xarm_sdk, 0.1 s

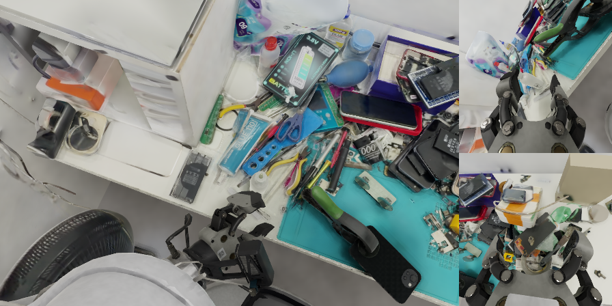R 448 -241 159, 78 13 -62, 15 -99 -2, 121. L 206 209 75, 89 -39 -22, -43 -61 -67, 57. Camera 82 204 725, 29 15 -95, 44 -90 -1
right.set_servo_cartesian([448.2, -241.0, 159.0, -178.2, -51.9, 7.0])
right.set_gripper_position(850)
left.set_servo_cartesian([206.1, 209.4, 75.3, -108.6, -45.3, -100.3])
left.set_gripper_position(399)

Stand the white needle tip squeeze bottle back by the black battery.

left.set_servo_cartesian([206.2, 221.3, 77.1, -115.8, -52.5, -92.3])
left.set_gripper_position(393)
